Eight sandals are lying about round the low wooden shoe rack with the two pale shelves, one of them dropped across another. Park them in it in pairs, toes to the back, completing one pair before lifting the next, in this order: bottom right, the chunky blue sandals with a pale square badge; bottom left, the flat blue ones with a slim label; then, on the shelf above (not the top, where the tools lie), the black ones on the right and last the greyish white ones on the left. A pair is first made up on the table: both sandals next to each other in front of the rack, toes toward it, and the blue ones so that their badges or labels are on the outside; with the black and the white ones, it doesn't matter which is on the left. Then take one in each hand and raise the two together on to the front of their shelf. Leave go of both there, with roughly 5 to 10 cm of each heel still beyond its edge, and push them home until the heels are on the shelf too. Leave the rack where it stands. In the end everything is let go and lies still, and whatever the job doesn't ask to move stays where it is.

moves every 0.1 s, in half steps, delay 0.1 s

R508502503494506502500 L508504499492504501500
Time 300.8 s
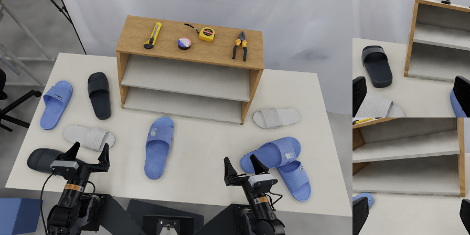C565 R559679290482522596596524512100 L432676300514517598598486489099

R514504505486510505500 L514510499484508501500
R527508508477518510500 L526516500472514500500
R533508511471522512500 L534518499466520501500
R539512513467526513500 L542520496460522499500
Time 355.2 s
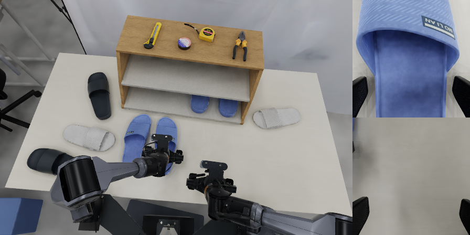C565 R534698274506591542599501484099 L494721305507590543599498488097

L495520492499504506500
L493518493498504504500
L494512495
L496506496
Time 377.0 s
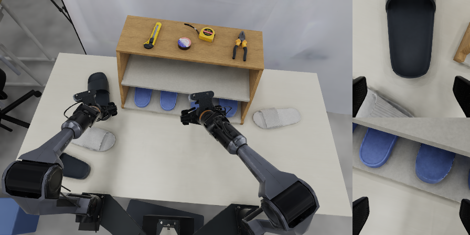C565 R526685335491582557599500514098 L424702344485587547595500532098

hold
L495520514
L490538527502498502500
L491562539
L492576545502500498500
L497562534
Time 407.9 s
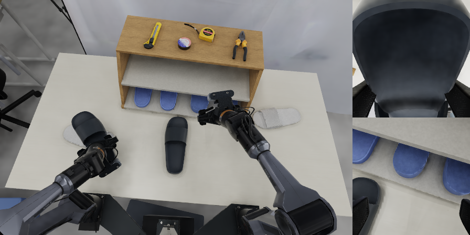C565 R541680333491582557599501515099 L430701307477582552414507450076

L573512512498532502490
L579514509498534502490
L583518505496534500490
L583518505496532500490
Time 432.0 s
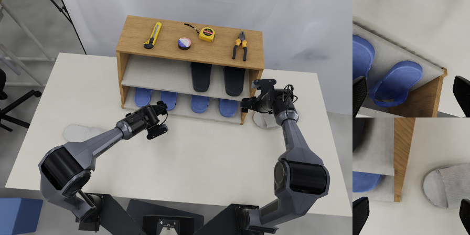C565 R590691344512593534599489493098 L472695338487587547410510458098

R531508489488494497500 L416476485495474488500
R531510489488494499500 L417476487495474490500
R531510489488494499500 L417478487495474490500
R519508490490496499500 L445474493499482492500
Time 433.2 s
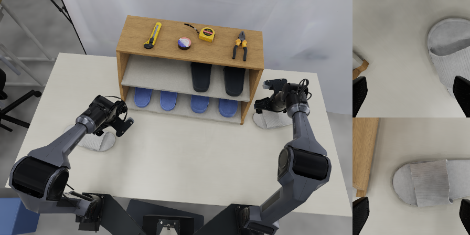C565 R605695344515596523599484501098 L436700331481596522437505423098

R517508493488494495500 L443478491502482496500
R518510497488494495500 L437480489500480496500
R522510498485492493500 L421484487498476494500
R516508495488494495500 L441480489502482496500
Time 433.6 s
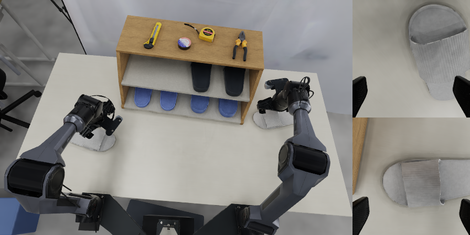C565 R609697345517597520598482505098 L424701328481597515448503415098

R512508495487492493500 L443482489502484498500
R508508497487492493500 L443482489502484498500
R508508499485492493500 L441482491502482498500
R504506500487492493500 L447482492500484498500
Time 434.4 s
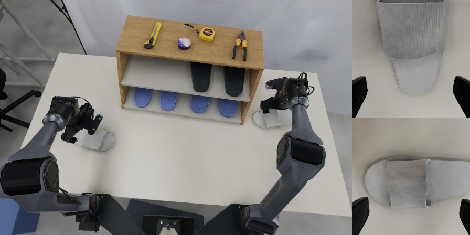C565 R615700347523597513596476512098 L408703323483598506466499406098

R490502495492494497500 L476478504504494502500
R492500497492496497500 L480478506504496502500
R492500497492496497500 L480478506504496502500
R492500497492496497500 L482478505
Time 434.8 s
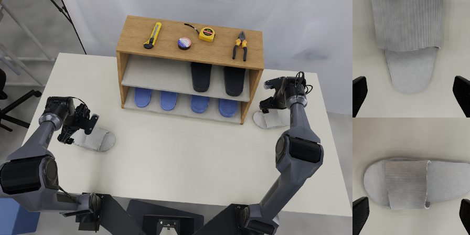C565 R614701347524596512596475514098 L405704323483599504469499405098

R490500495492496497500 L482478505504496502500
R490500495494496499500 L487478507
R489498493494498499500 L493478509506500501500
R489498493 L497476510506502501500
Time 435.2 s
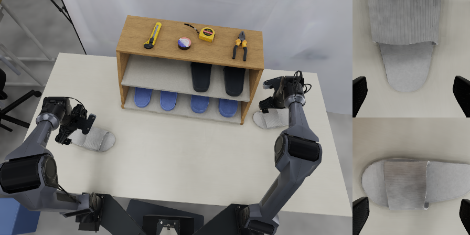C565 R615701347525596511595473515098 L402704322484599502472498404098

R489498493 L497476510506502503500
R489498493 L497476510506502503500
R492498495 L497476510506502503500
R494498497 L497478508506502503500
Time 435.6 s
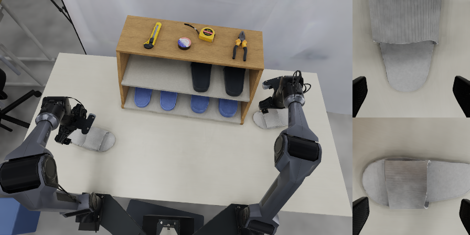C565 R614701347526596509595473516098 L402704323484599503472498404098

L499482506
L498486504
L500492502
hold
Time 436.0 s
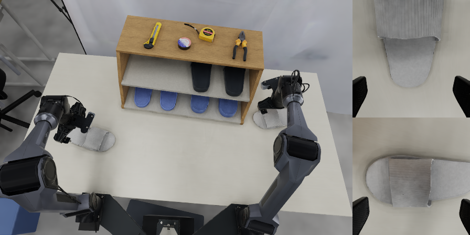C565 R613701347525596508595473517099 L402702323484599505472500404098

hold
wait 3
R506512499 L498524500
R508524501498500502500 L496548502
R512538501496502502500 L496574500
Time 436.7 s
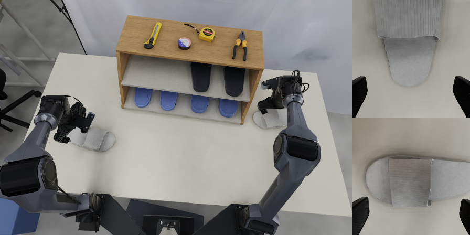C565 R613701347526596508595473517099 L402702323483598505471500404098

R516552501494502502500 L496594500
R514542503 L496578500
R514546505494500504500 L496572500
R514552505490500505500 L494572501
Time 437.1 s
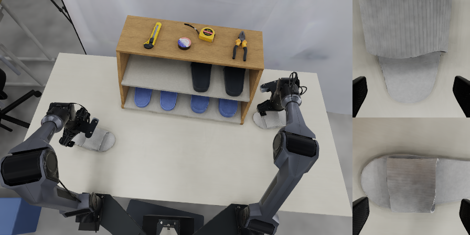C565 R615708346524597505595475517099 L402713323483598505470500405098

R514556501488500505500 L496572500
R510554495489500507500 L496566498
R506534496492502505500 L498544498
R502518496496502504500 L498528496
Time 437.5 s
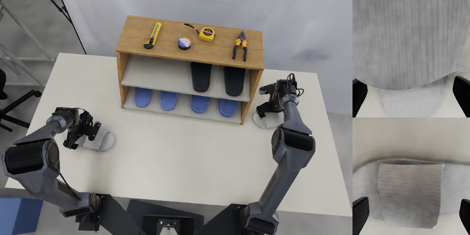C565 R617715347523597500596477518099 L402722323483598505469500405098

R500506498 L498518496
R500504498 L498514494
R500504498 L499514494
R500506496 L499514494
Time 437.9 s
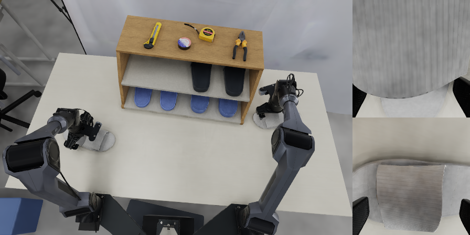C565 R617716347522597499596478518099 L401723324483598506470500405098

R500506496498500502460 L499512494496498498460
R500504498498500502460 L500508496498498500460
R500504498498500502460 L500506500498500500460
R500502498500500500460 L502504500500500500460
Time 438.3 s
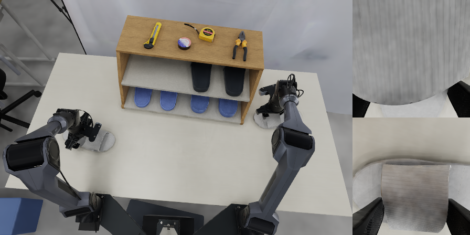C565 R617717347521598499596479518063 L401724323483598505470499404082

R500500498500500500460 L502504500500500500460
R500502500500500500460 L502506500500500500460
R500502498500500500460 L500504500
R500482500504500498490 L500484500
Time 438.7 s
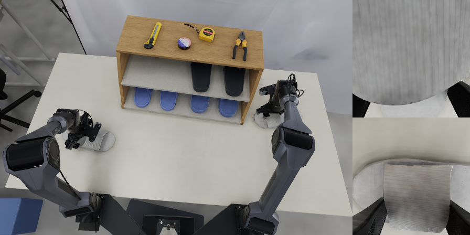C565 R617717347521598499596479518060 L401724323483598505471499404082

R500462500510500495490 L500464500
R500438500513500493490 L500440500
R502418504519500492490 L500416502
R503434508517500493490 L502430502
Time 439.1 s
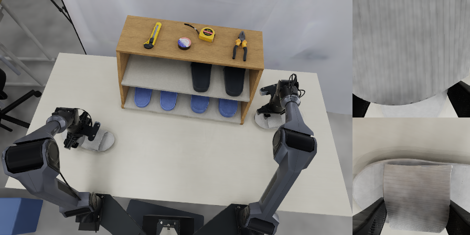C565 R616713345522598500596478518060 L401720323482598504471499404082

R505458508511500493490 L504454500
R504480506508500495490 L504474500
R502488504506500496490 L502480502
R502488506506500496490 L502480504
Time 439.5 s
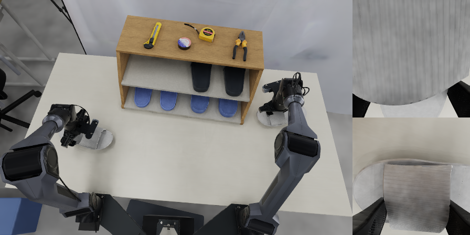C565 R616708346523597505596476517060 L401716323482598504471498404082

R505484508506500496490 L502480504
R503486508 L502484504
R501490506 L502490502
R500494504 L502496502
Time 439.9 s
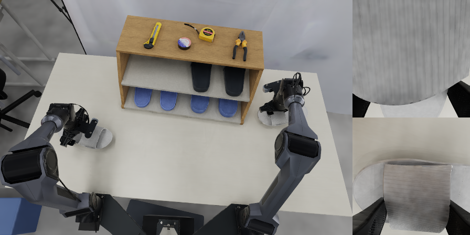C565 R617707346525597506595475516060 L401714323482598505471499404082

R498496504
hold
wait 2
R489496487500508502490 L514500499500492498490
R480492474500518504490 L530500496498484498490
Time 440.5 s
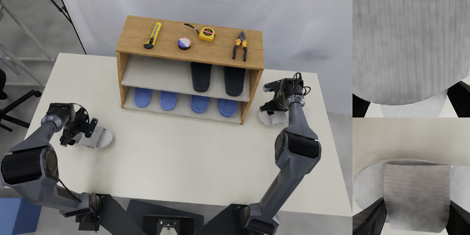C565 R617706346525597507595474516060 L401713323483598505471500404082

R464490453501530506490 L552498494498472496490
R452490436501538508490 L563498491498464496490
R442492429501544510490 L573498490498456496490
R438492429503546512490 L577498488498454496490
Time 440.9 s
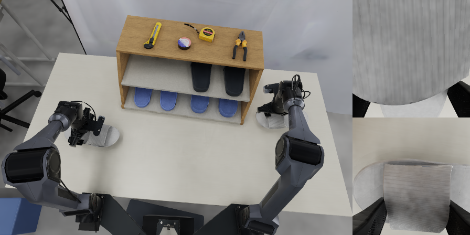C565 R612703339524597505597476500060 L410713322484599501483498401082

R456498450501534510490 L553498492500466498490
R450500454501534510490 L553500490500466498490
R440500453501538510490 L559500489498462498490
R426500450503546512490 L573500488498456498490
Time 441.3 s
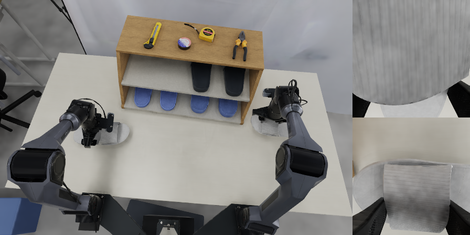C565 R604701332522598502596479480060 L420713321484599498503498400082

R416502453503548514490 L579500487498454498490
R410506461501550514490 L579502485498452498490
R409508465501550514490 L577506486496452498490
R407510472501550514490 L575508484496452498490
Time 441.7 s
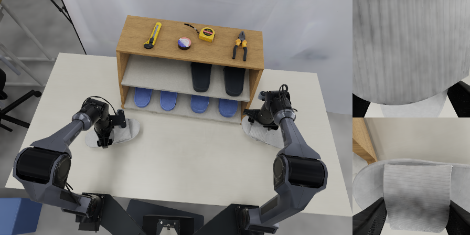C565 R591700327517599502588486455060 L433711319486599495526499403082

R407510474499550514490 L575508484494454499490
R406510476497550514490 L577508484494454501490
R406510478497550514490 L577506486494454501490
R436510479495536510490 L549508488496468500490
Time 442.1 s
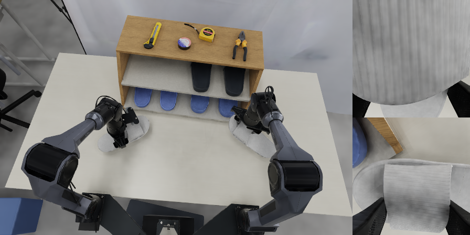C565 R576700325511599502574493433060 L446711317489599491548498412082

R436510481495536510490 L549508488496468500490
R430512480495540512490 L555508487496464500490
R444510481493532511490 L545508490496470502490
R436510483493534511490 L549508490496468502490
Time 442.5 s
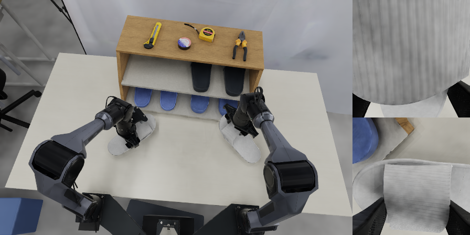C565 R565700325506600502559498419060 L455711316491599489563497422082

R429510486493536511490 L555508489496464502490
R445510487493530509490 L543510490496472502490
R437512489491534511490 L549510490496468500490
R429516492489538511490 L555510487496464502490
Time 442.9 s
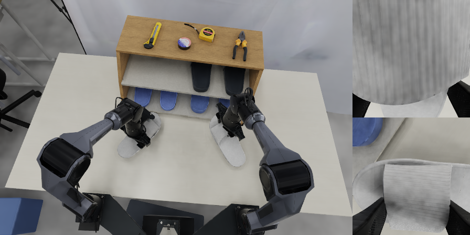C565 R555700324502600502544501410060 L464711315493599487575497433082

R417516493489546513490 L567510486496456502490
R411518491487548515490 L569512486496454502490
R415520491485548515490 L565514487496454502490
R419522493485550513490 L563516487496452502490
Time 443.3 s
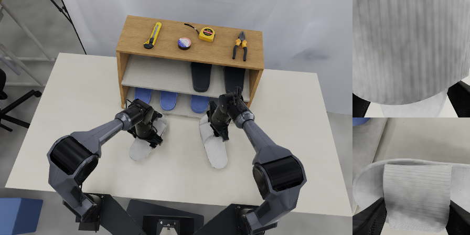C565 R542701325495600501522502403060 L475711313495599486587497451082

R429524494483548511490 L555520489496454504490
R435528495481546512490 L549524490496456504490
R451532494481540510490 L536528493496462504490
R465536493483534507490 L526532496496466504490
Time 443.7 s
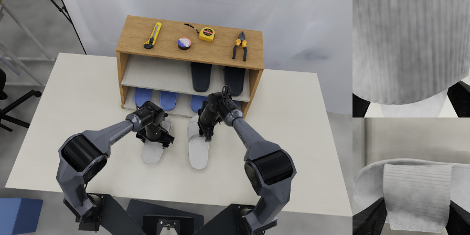C565 R531703325488599498497497400060 L484713311497599484596498472082

R481542492482522502490 L516538501498478504490
R489542493486512499490 L510542505500486502490
R494540495488504497490 L507540507502494500490
R496534494488502499490 L504536506
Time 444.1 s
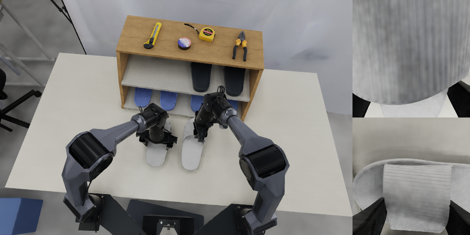C565 R528708325487599493485491402060 L486717310497598482599500483082

R498526494490500499490 L500528502
R499524494490500499490 L498528500
R499526492490500499490 L498530498
R499528490490500499490 L498532498
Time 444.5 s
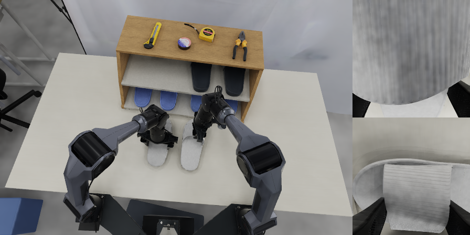C565 R528711325488599491485489402060 L486720311498598483599499483082

R499530490488500499490 L498534498
R499526490490500499490 L498528500
R499520490492500499540 L498522500500498502517
R499514490494500501540 L498518498500498502517
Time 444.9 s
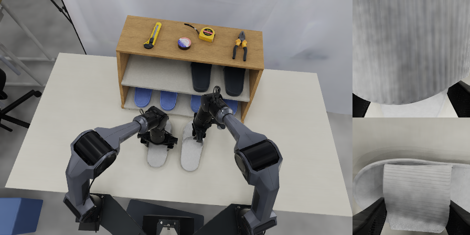C565 R528713325489599489485487402063 L486722311498598483599499484083

R499512490494500501533 L498516498500498502515
R499512490494502501514 L496516498
R499512490492500499500 L496516498
R499512490494500499500 L496514498
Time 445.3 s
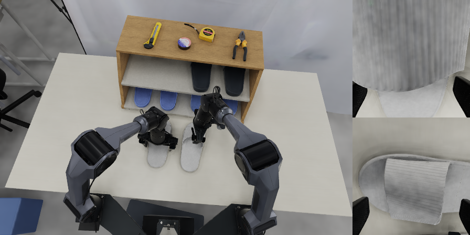C565 R528713325489599489485487402098 L487723311498599483599499484098

R499510492494500501500 L498508500
R499504494 L498504500
R501502494
R504502496
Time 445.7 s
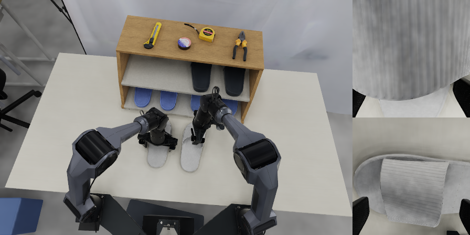C565 R527715324488598487484485402098 L486724310497598483599500485098

R504500498
hold
hold
hold
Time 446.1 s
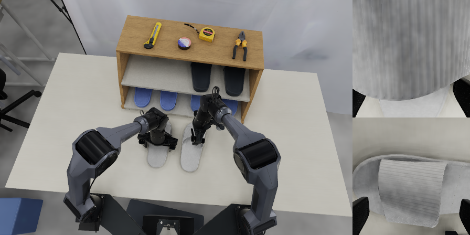C565 R528715324488598486484485402098 L486724310497598483599500485098

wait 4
R502478504506500501500
R502454506512500505500
R504446504516494503500 L498498500504500500500
R502446500518486500500 L498494500508498499500
R499462490518474495500 L496490502516496499500
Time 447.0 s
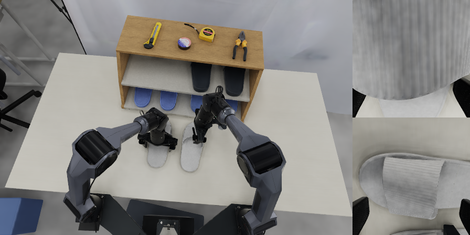C565 R528710324487599490486489402098 L486724310498599483599500485098

R496474480517462489500 L494484502522496500500
R492482473519456484500 L492480505524496500500
R490484471521454484500 L491476507524496500500
R489486469521454486500 L493476507526496498500
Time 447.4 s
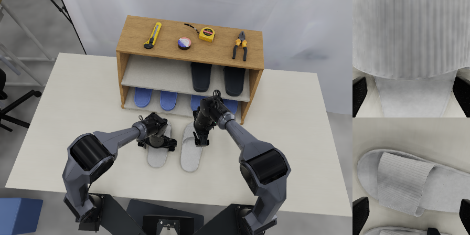C565 R528706319495600495507495400098 L485723310496600494599503488098

R487486469521454486500 L497474508526496496500
R487488469521454486500 L499474510526498496500
R487488469521452486500 L501476512526498496500
R487488467519452486500 L501478512526498496500
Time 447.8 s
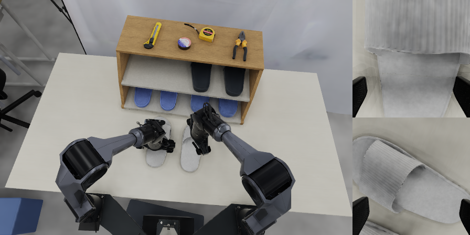C565 R527706312503600501528500404098 L483722310496600506599504490098

R487488467519452486500 L501480510526498496500
R487488467519452486500 L501480510524500494500
R485490467519452488500 L503480510524500494500
R485490467519450488500 L505482510521502492500
